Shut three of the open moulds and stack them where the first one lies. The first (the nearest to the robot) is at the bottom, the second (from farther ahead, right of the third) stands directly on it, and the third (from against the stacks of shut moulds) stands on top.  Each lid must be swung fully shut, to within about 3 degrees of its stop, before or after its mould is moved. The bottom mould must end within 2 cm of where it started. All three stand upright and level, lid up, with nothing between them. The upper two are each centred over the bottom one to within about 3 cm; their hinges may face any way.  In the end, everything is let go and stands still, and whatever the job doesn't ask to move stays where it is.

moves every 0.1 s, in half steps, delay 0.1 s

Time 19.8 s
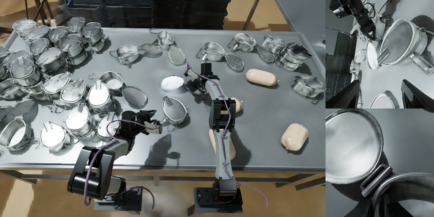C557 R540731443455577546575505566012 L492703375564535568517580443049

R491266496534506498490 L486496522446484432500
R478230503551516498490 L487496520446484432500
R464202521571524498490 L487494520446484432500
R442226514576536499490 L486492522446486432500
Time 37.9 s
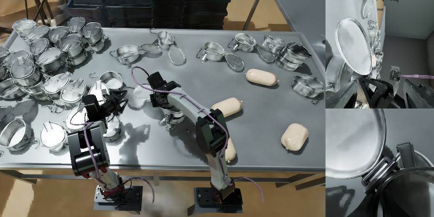C557 R500707400490589544595496530008 L458688394566515574504401516053

R475488564528492516493
R473484547526492515493
R476482539522494514493
R479482534519494512493
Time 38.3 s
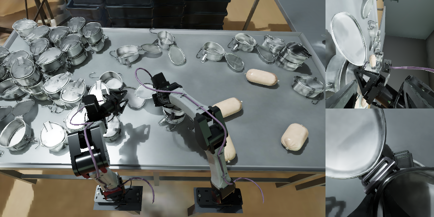C557 R500715403489589545595496531008 L458688394566515574504401516053

R482482531517496510493
R485486526514496508493
R489488524512496507493
R495490516508500503493
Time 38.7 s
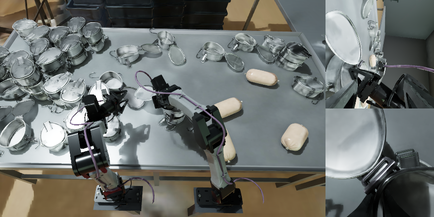C557 R500717404489588545595496531008 L458688394566515574504401516053

R501496508506502499493
R501496508
R503494510
R501494508
R501494508
R501494508
R503494510
R503494510
R501496508
R501496508
R501494508
R501494508
R501496508
R501494508
R501496508504502501540
R501494508504502501540
